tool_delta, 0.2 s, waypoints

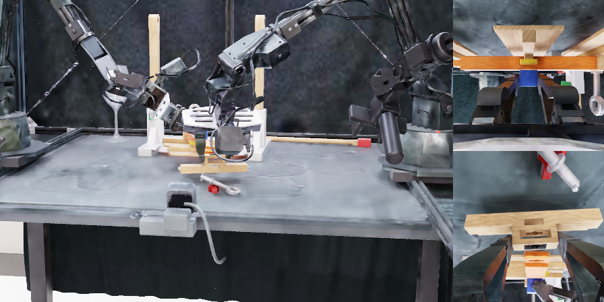R -22 265 1308, -13 86 48, -97 -2 -23, 41. L -61 237 1443, 84 51 20, -23 -1 97, 24. Camera 321, 0 19 98, 100 -1 0

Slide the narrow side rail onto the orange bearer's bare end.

R492502494498500503459 L500500500500500500476
